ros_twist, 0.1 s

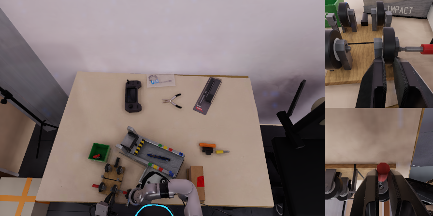R 176 156 39, 17 55 -82, -97 23 -4, 12. L 166 226 35, 94 -22 -27, -23 -97 -1, 12. Camera 67 -24 1099, 48 3 -88, 5 -100 -1

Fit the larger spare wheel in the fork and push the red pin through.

right_twist: {linear: {x: 0.017, y: -0.008, z: 0.003}, angular: {x: -0.02, y: -0.02, z: 0.17}}
right_gripper: {position: 0.000}
left_twist: {linear: {x: 0.000, y: 0.000, z: 0.000}, angular: {x: 0.00, y: 0.00, z: 0.00}}
left_gripper: {position: 0.000}
